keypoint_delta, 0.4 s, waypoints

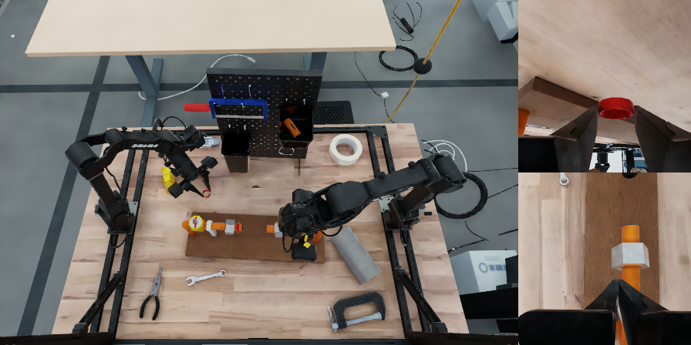R 69 847 237, -39 92 3, 6 -1 100, 0. L -216 982 416, 47 74 -48, 71 0 70, 28. Camera 1029, -3 89 45, 100 3 0

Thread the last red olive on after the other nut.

R510497498512505500512505500 L500500500492500492508500509
